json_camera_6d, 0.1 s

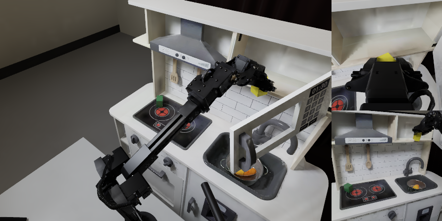R 226 -70 489, 71 -1 70, 60 53 -60, 38. Camera 592, 0 -74 -67
{"arm": {"position": [0.226, -0.070, 0.489], "rotation": [0.365, -0.847, -0.386, 0.601, 0.531, -0.598], "gripper": 0.038}}

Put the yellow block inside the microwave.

{"arm": {"position": [0.271, -0.089, 0.508], "rotation": [0.369, -0.843, -0.393, 0.589, 0.539, -0.603], "gripper": 0.026}}
